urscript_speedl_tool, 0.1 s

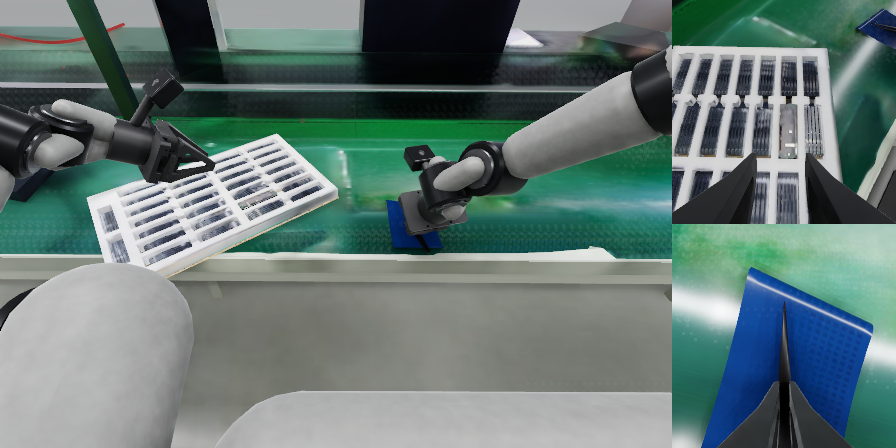R 149 438 434, -12 87 48, 97 0 24, 6. L -214 316 453, 65 59 47, 59 0 -81, 31. Base. Camera 457, 0 72 70, 100 -1 0

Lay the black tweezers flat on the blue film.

speedl(in_tool([0.000, 0.000, 0.000, 0.00, 0.00, 0.00]), a=5) # right
rq_move(181) # right
speedl(in_tool([0.000, 0.000, 0.000, 0.00, 0.00, 0.00]), a=5) # left
rq_move(164) # left
set_base([0.000, 0.000, 0.00])
